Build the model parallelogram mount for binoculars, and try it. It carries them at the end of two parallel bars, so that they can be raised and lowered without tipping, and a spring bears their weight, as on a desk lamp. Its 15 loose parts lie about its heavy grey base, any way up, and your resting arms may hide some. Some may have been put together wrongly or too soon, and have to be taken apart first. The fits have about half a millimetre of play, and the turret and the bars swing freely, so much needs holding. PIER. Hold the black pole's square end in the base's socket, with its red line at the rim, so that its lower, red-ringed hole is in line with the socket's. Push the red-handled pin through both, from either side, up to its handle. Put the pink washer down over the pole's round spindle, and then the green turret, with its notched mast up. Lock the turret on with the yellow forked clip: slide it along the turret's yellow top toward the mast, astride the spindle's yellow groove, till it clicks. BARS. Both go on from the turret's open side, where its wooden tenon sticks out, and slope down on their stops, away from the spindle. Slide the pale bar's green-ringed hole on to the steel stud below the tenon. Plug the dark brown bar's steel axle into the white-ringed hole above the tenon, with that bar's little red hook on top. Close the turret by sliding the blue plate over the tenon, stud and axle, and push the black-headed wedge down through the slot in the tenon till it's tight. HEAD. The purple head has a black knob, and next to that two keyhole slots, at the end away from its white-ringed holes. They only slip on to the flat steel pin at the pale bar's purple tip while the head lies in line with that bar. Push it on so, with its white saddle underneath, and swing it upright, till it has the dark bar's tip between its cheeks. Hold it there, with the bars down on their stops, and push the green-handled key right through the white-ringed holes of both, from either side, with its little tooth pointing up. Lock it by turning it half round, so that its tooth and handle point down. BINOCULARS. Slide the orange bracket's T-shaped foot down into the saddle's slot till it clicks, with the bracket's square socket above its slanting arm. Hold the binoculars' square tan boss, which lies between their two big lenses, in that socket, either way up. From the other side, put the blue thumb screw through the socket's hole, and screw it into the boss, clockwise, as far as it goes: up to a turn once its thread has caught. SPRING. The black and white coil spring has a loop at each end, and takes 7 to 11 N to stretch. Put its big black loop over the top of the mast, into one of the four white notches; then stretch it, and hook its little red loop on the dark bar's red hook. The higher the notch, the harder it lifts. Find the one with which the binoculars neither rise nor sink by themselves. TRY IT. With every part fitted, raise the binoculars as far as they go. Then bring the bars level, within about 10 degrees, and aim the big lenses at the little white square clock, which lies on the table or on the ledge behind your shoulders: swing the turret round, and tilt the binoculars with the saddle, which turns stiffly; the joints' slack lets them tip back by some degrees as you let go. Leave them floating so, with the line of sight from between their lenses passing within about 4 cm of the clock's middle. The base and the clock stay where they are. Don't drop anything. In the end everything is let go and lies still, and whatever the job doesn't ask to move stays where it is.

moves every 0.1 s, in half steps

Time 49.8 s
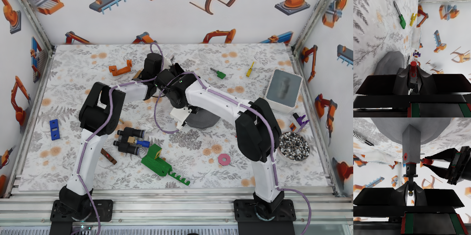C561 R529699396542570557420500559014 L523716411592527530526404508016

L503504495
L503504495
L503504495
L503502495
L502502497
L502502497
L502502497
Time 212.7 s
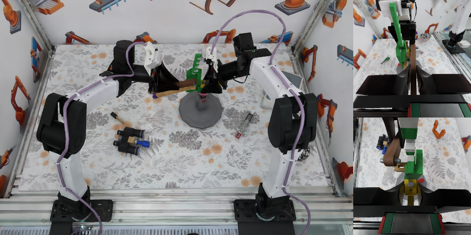C561 R525698394415552508509499600035 L505685388600508493493502400016

L499504516493502503490
L495510514491502503490
L493512510488502504490
L493514503488502504490
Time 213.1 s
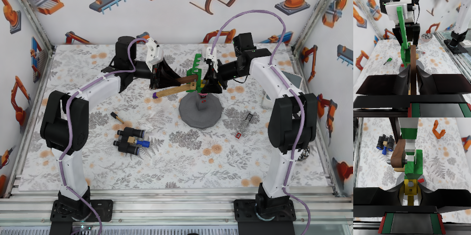C561 R525698394415552508509499600035 L506685391599508493493503400016

L492512497488502504490
L492510494491502503490
L492510494491502503490
L491510496492502501490
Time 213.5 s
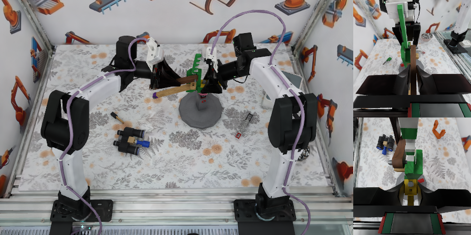C561 R525698394415552508509499600035 L506685391599509493493501400016

L491508496492502501490
L492508497492502501490
L492506497494502501490
L495502497
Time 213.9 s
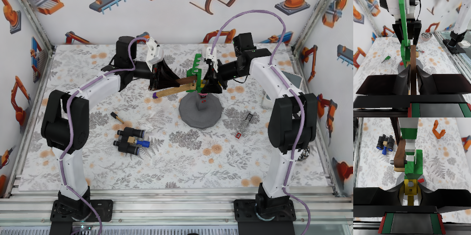C561 R525698394415552508509499600035 L505686391599510493493498400016

L498500496
hold
hold
hold
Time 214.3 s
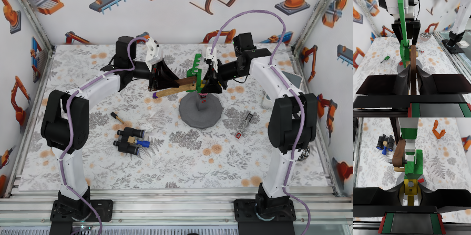C561 R525698394415552508509499600035 L505686391599509492492498400016

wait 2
L499500502500498500490
L497500505498496499490
L497500505
L497500505
hold
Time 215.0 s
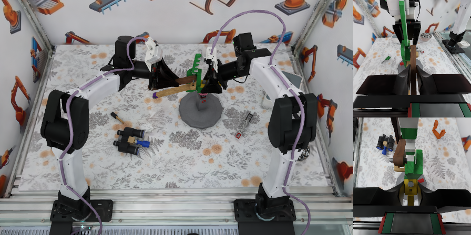C561 R525698394415552508509499600035 L505686391599509492492499400016

L500504500
L500504500
L500504500
L498506499
